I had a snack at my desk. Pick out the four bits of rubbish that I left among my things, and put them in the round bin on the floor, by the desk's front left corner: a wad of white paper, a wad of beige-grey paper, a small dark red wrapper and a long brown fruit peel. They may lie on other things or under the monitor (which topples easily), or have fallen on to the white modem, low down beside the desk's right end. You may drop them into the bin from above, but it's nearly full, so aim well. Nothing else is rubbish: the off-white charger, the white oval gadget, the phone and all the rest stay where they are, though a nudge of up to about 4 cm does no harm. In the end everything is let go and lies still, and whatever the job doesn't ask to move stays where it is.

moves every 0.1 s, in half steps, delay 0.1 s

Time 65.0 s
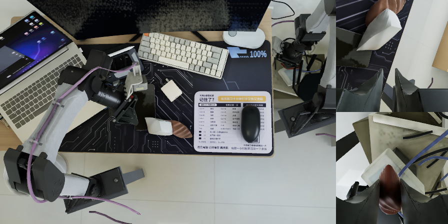C579 R597817349473596490527518595028 L455718279567569474530442425017

R496496516506498502500 L503492497
R496496516506498502500 L503492497500496496506
R496496516508498503500 L503490499
R498496518508498503500 L503490499500496496506
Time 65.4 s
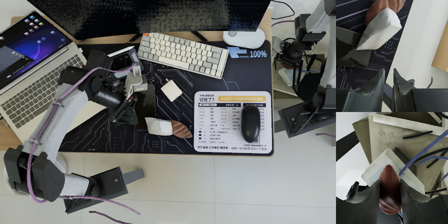C579 R597817349473596490527518595028 L455718278567569473530441425012

R496496516508498503500 L503490499
R496496516508498503500 L504490500501496496506
R496496516506498502500 L504490500
R497496514506498502500 L503490499500496496506
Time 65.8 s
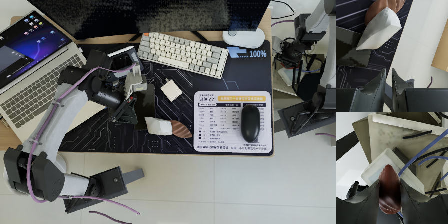C579 R597817349473596490527517595028 L455718278567569473530441425008

R496496516508498503500 L503490499
R496496518508498503500 L503492499500498496506
R496496516506496502500 L504492500
R497496514506498502500 L504492501501498496506
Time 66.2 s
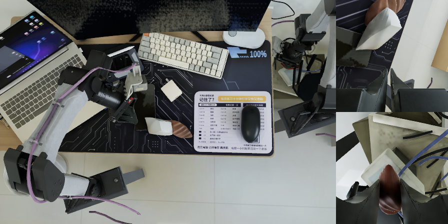C579 R597817349473596490527518595028 L455718278567569473530441425004

R498496518508498503500 L504492500
R496496518508498503500 L504492501501498496506
R496496516508496503500 L504492501
R496496516508496503500 L504492500
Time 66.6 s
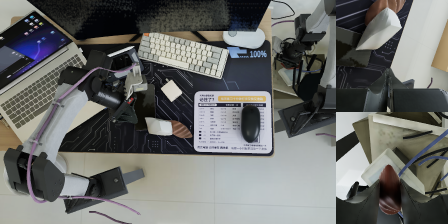C579 R597817349473596490527518595028 L455718278567569473530441425000

R492486533509498503500 L510492497510500491540
R488478551513500505500 L517492495518502485540
R481468570518504509500 L528490489534508478540
R473458584525508513500 L540488485545514472540
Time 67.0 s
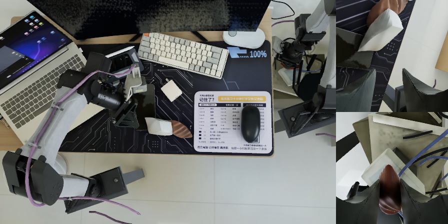C579 R597817349473596490528518594028 L455719279569569478529446421043

R467448590530512522500 L549488476553520466534
R464442591535514526500 L553490471556522463515
R471438579534512530500 L551490465554524462500
R477436562531508531500 L549490465552524464500
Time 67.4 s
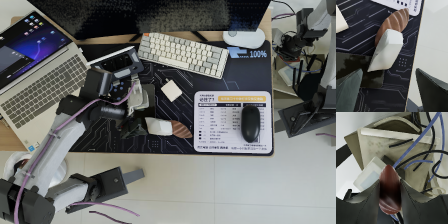C579 R594813357467594501533510594028 L462719278578562494514473405080

R491426565535502532500 L545494465546522468500
R501414573542498530500 L540496466540520472500
R512402571545488527500 L533498469532518478500
R517394564546482521500 L527498472526516482500
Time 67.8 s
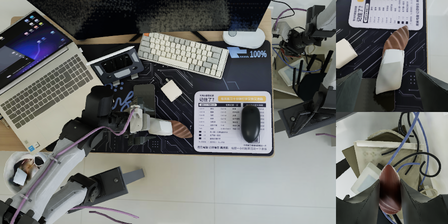C579 R595805362456589514538504592028 L469718275588548503501503400080

R517390547542478513500 L521498478518512485500
R514388531537478509500 L516498478516510487500
R508380518535480504500 L513496483508508490500
R506374513533482502500 L508496484502506494500
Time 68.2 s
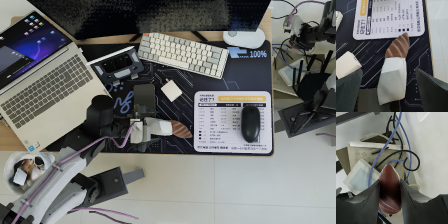C579 R599792364451584523534495594028 L472719274591542504498515401080

R496372492527484497500 L506494489500506496500
R491374473521486495500 L506494489500506496500
R482390451511490493500 L506496489500504496500
R479404441506492489500 L505496491
